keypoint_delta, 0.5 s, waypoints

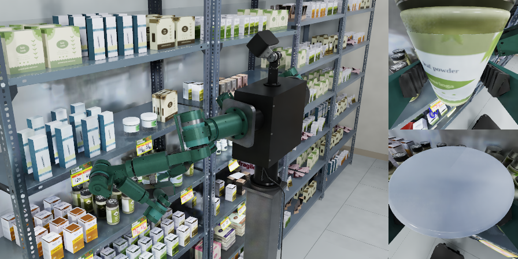R -159 895 1803, -82 53 21, 25 -1 97, 75. L -199 846 1601, -29 25 92, 95 -1 31, 67. Camera 1041, 0 34 94, 100 0 0

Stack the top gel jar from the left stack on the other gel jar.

R487509503505499515495500481 L503501502486500495512499504
